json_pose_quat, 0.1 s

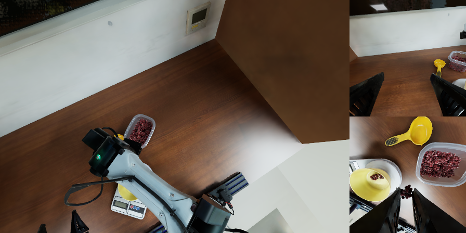R 324 -66 141, 5 4 -100, 68 -73 0, 20. L 242 228 175, 99 -8 -11, -9 -99 -9, 96. Camera 229 -204 718, 26 -14 -95, -48 -88 0
{"right": {"position": [0.324, -0.066, 0.141], "rotation": [0.011, -0.929, -0.368, -0.032], "gripper": 0.020}, "left": {"position": [0.242, 0.228, 0.175], "rotation": [0.002, -0.743, 0.063, -0.667], "gripper": 0.096}}

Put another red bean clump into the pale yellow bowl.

{"right": {"position": [0.252, -0.034, 0.143], "rotation": [0.030, -0.923, -0.377, -0.068], "gripper": 0.019}, "left": {"rotation": [0.002, -0.742, 0.063, -0.667]}}
